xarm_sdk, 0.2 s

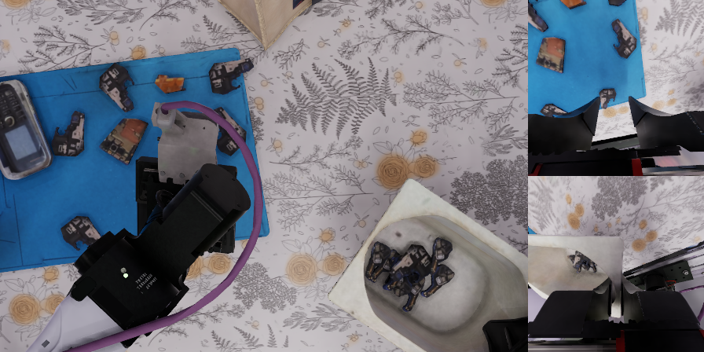R 134 -271 130, 41 1 -91, -55 -79 -26, 12. L 263 73 53, 40 -12 -91, -11 -99 8, 56. Camera 307 1 849, -1 -1 -100, 0 -100 1
right.set_servo_cartesian([134.2, -270.9, 130.4, -164.2, -18.8, -40.1])
right.set_gripper_position(118)
left.set_servo_cartesian([263.0, 72.7, 53.4, 174.9, -24.4, -4.1])
left.set_gripper_position(572)

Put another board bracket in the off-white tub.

right.set_servo_cartesian([134.2, -270.9, 130.6, -164.3, -18.7, -40.0])
right.set_gripper_position(0)
left.set_servo_cartesian([250.0, 86.9, 27.7, 179.8, -19.5, -6.2])
left.set_gripper_position(583)
